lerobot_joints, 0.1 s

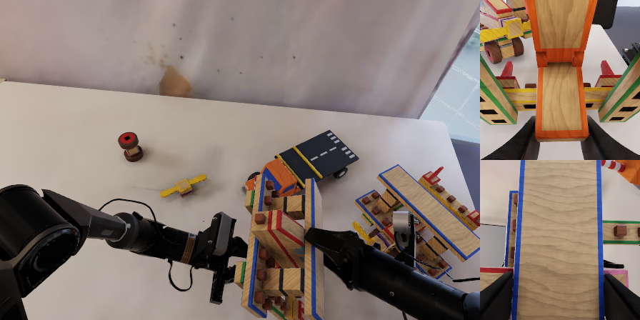R joints -5 58 -25 82 61 -33, 222 -137 241, 49 79 -36, 0 -41 -91, 63. L joints -30 112 -40 69 -64 -21, 221 -42 106, -2 -95 -31, -100 2 1, 31. Camera 2 -36 733, 60 8 -79, 13 -99 0
{"right_j1.pos": -5.4, "right_j2.pos": 57.9, "right_j3.pos": -24.7, "right_j4.pos": 81.5, "right_j5.pos": 61.1, "right_j6.pos": -32.9, "right_grip.pos": 63, "left_j1.pos": -29.8, "left_j2.pos": 112.1, "left_j3.pos": -39.6, "left_j4.pos": 69.1, "left_j5.pos": -64.1, "left_j6.pos": -21.5, "left_grip.pos": 31}

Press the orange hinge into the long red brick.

{"right_j1.pos": -5.4, "right_j2.pos": 57.8, "right_j3.pos": -24.8, "right_j4.pos": 82.1, "right_j5.pos": 62.2, "right_j6.pos": -32.3, "right_grip.pos": 23, "left_j1.pos": -31.4, "left_j2.pos": 112.5, "left_j3.pos": -40.2, "left_j4.pos": 68.1, "left_j5.pos": -62.3, "left_j6.pos": -22.0, "left_grip.pos": 29}
